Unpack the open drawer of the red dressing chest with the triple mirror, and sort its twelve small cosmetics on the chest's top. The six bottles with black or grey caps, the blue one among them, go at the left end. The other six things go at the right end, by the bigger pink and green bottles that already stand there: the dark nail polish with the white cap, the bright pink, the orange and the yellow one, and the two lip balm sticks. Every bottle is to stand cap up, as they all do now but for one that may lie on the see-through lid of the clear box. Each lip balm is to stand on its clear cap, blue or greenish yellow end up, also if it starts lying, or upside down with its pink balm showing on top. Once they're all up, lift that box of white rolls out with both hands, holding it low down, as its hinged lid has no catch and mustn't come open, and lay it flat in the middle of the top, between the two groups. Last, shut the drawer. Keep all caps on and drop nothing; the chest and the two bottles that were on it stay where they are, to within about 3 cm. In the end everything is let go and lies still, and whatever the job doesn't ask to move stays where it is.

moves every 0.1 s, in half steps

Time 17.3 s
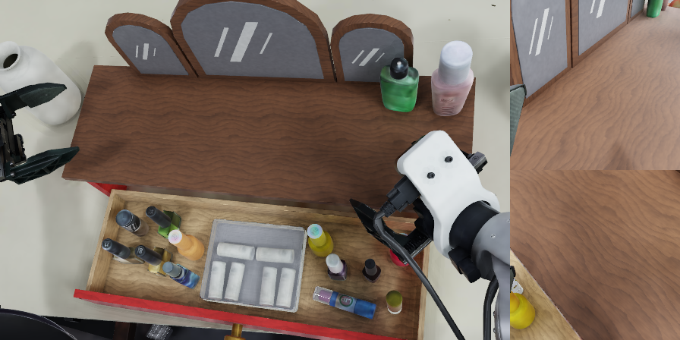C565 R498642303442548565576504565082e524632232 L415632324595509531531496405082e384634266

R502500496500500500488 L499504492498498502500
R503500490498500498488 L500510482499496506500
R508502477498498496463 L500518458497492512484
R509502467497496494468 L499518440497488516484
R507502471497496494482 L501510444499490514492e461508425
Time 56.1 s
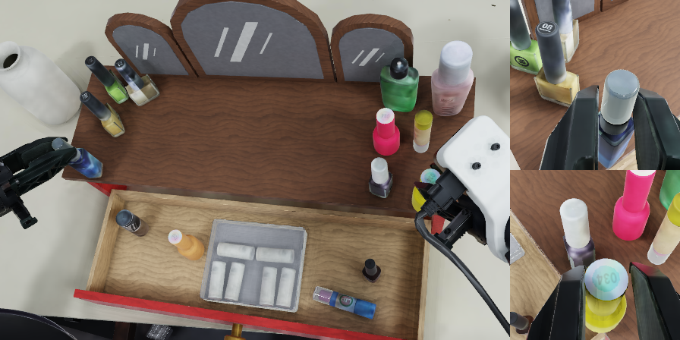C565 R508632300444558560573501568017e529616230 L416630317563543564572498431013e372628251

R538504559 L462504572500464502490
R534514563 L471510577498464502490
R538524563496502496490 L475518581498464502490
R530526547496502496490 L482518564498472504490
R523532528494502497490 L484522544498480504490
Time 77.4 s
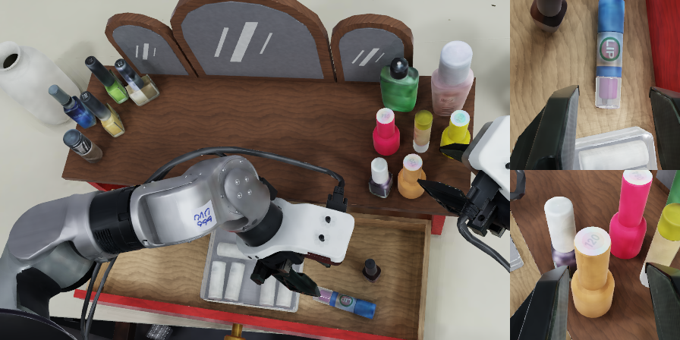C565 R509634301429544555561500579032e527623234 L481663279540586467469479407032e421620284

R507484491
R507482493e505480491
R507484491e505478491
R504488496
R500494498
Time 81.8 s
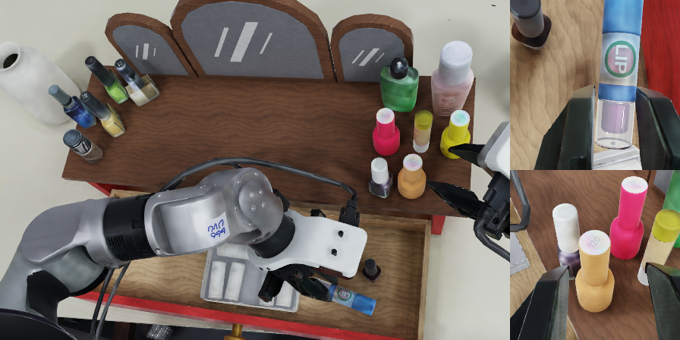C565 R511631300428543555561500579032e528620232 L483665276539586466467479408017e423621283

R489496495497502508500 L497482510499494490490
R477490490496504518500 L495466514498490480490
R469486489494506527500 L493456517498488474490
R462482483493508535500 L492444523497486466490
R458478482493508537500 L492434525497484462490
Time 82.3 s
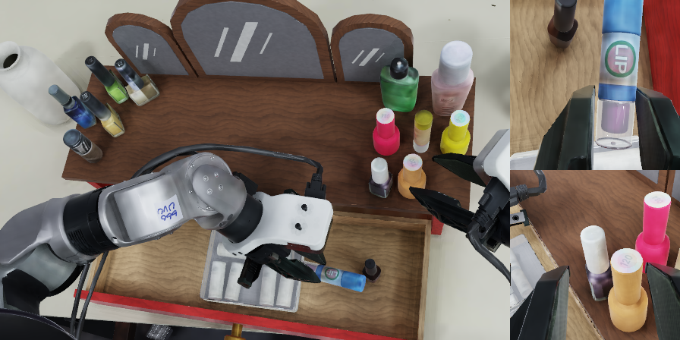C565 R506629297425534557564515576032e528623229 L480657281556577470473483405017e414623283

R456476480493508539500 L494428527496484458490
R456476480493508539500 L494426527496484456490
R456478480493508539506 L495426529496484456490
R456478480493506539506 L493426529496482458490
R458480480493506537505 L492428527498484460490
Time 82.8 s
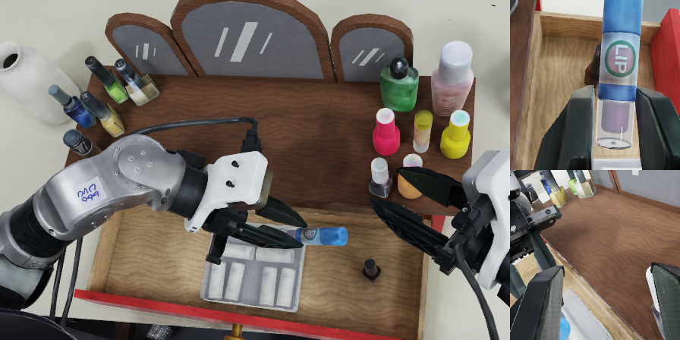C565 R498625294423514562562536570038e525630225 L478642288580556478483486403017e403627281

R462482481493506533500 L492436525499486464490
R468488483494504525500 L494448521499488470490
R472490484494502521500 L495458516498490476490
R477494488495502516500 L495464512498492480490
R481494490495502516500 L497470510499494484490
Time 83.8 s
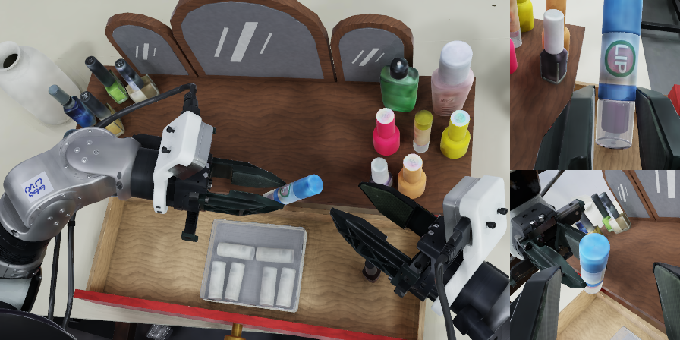C565 R490622291425498566555554564039e520637222 L476628294594532488491487401017e399631278

R489500493497500508500 L498488504499498492490
R493502495 L498494502
R494502497
R496502496
R496502496
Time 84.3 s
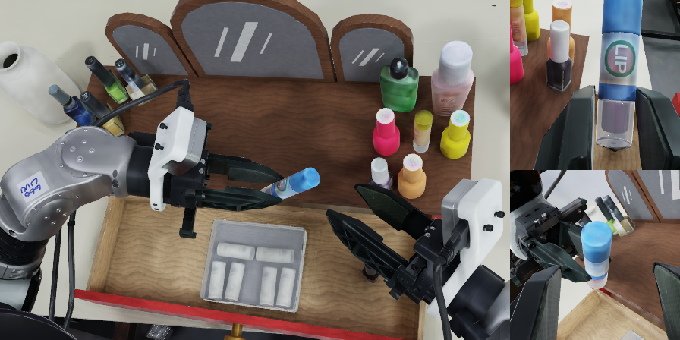C565 R489621290425497566554556563039e520638221 L476627295595529489492488401017e399631277

R496504496
R498504498
R498502498
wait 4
R491500507
R483500514
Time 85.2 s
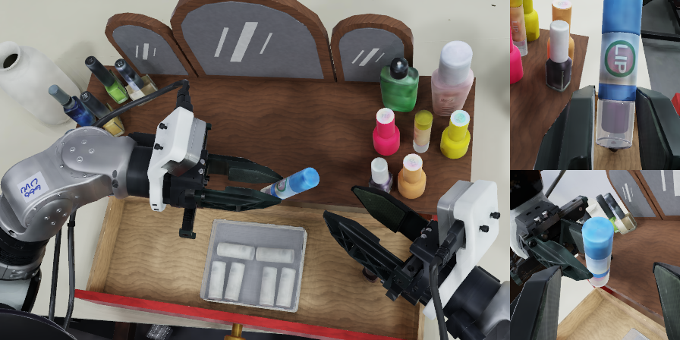C565 R488622290425497566553556563039e520638221 L476627295595529489492487401017e398631277

R476496518
R476496518
R477498516
R481498514
R485498511
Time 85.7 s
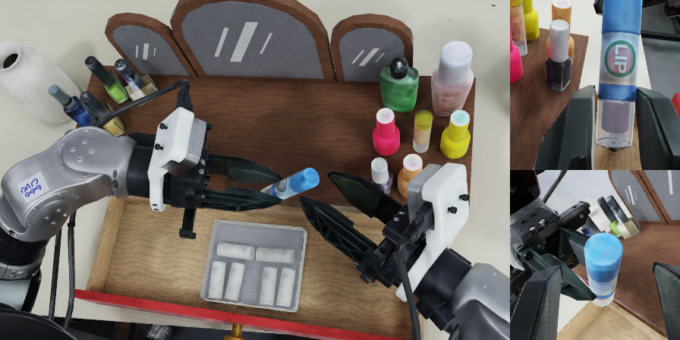C565 R483622294425497566553556563039e519639225 L476627295595529489492487401017e398631277

R487496511
R487496511
R487496511e492512521
R491496509e492512519
R494500505502500498461
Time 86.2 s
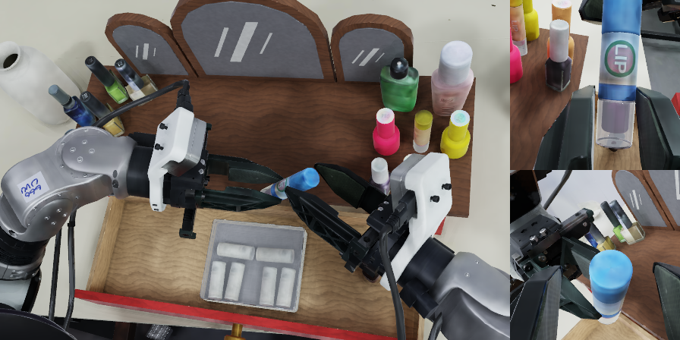C565 R480621296424496565552557564032e518641228 L476627295595529489492487401017e398631277

R500502502502502496461
R502500502502502498476
R500498500502500498484
R500498502502500498484
R500498502502500498484
hold
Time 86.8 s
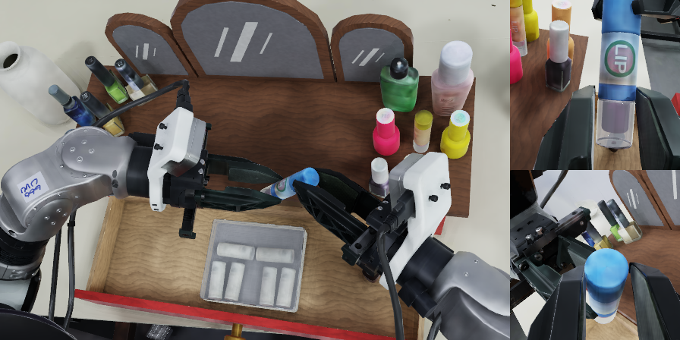C565 R480621296425497566553556563017e518641229 L476627295595529488492487401017e398631277

hold
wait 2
L500500500500500500519
L500500500500500500519
L500500500500500500514
hold
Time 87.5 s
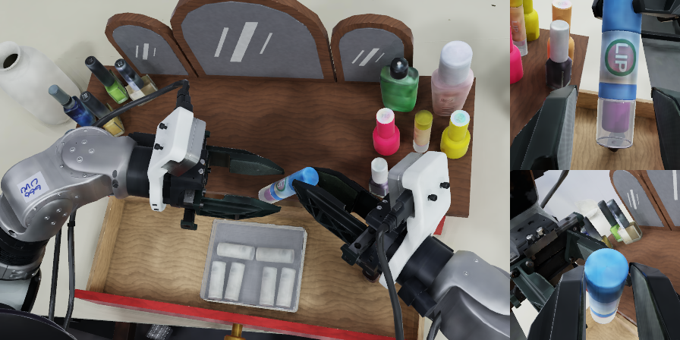C565 R480621296425497566554555564017e518641229 L476627295595529489492487401034e398631277

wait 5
L498500500
L494498501
L478494502
L464490503500498502500
R516502499499502492490 L442492503500492502500
R530502497499502486490 L430494504502488504500
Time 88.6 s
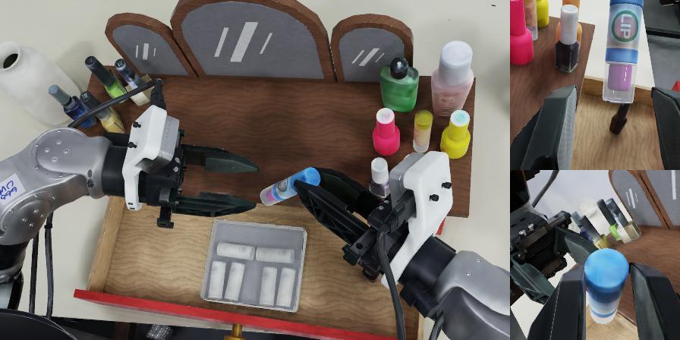C565 R482621296425499566555554564017e519640229 L468627296595531493497487401034e393630275

R538502497498504482490 L430496502502488504500
R552502495498506476490 L432498502504484504500
R568502494497506468490 L430506502503480506500
R582502495499508462490 L424508505505476508500
R586502494498510460490 L426506505505476508500
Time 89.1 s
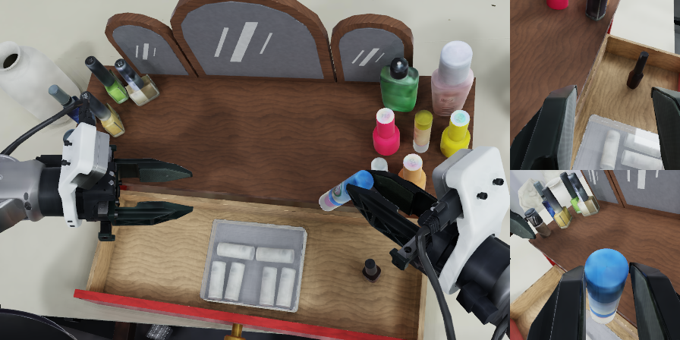C565 R494621294428517567567541561017e525630226 L451630298593537507513487402034e381629265

R584506498498510460490 L424506507505476508500
R583508503498510458490 L426504507507474505500
R576518515500510458490 L424506509509474507500
R568528524502510458490 L424504509509474507500
R553542535500510460490 L423502511509474507500
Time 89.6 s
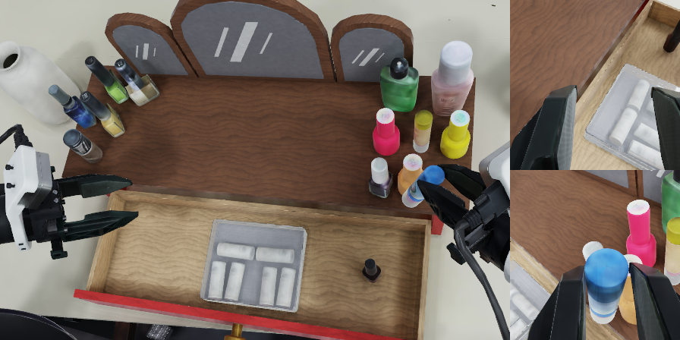C565 R508624295439537570579520558017e528621224 L435634299588542524531489406034e372628252

R546554540498510460490 L421504513509474509500
R533554535499508468490 L417506516511474511500
R529552528500506474490 L415506516511472513500
R522546522500506480490 L419506515509472511500
R517532514501504488490 L433504514507478509500
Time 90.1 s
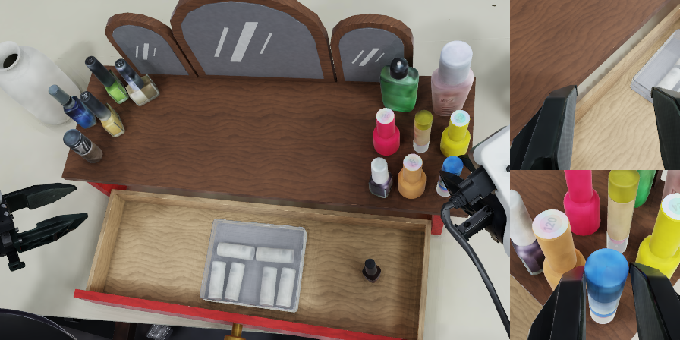C565 R514636302451551571583503555017e528621226 L417637301577546543551495414034e369627240

R511518509501504494490 L443504513507482507500
R510510503502504498516 L459504510505488508500
R508510501500504500516 L472504507503490506500
R510508501498504500512 L486502503502496504500
R506498503 L490502501
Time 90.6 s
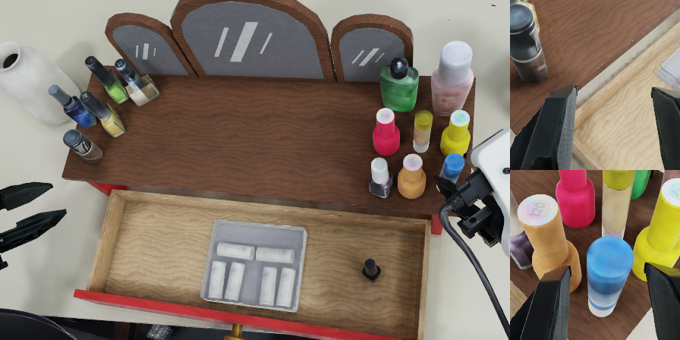C565 R514638302452552571584502555031e528621226 L411637302573547550557498418034e369628237

R510490499 L494502501
R512484495 L494502501
R515474489 L494504501
R515468485 L494504501
R513468485 L496502502
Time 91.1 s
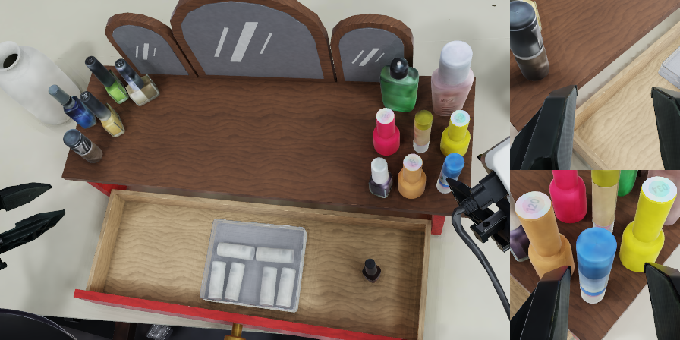C565 R517635300454552572585501553031e528620225 L410637302573547550557499418034e369628237

R509470487
R507474489
R505478491
R505480491
R505480491
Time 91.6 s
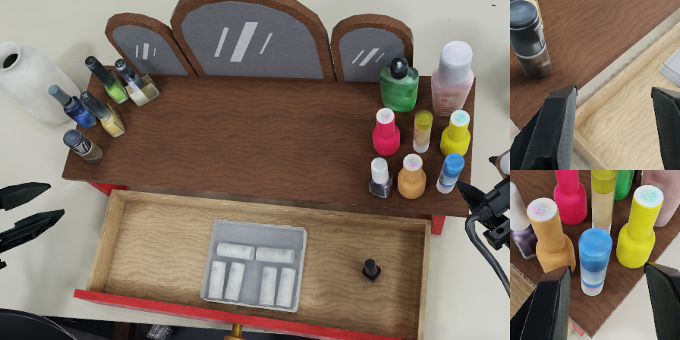C565 R519631298454552572585501553031e528618224 L410637302572548550558499418034e369628237

R507480491
R503486494
R504490498
R502494500
R502496500
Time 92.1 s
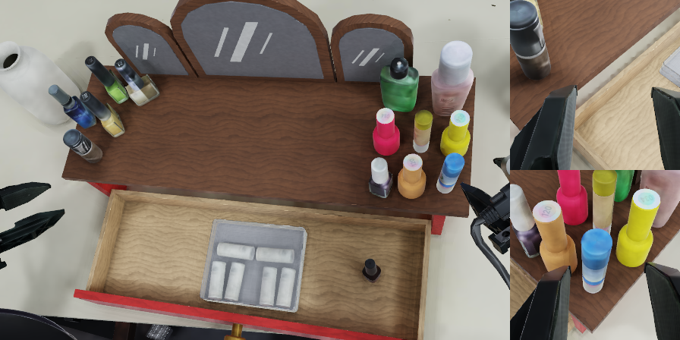C565 R519630297454552572584500554031e528617223 L410637302572548550557499418034e369627237

R502496500
R502496500
hold
hold
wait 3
L510502497498502502500
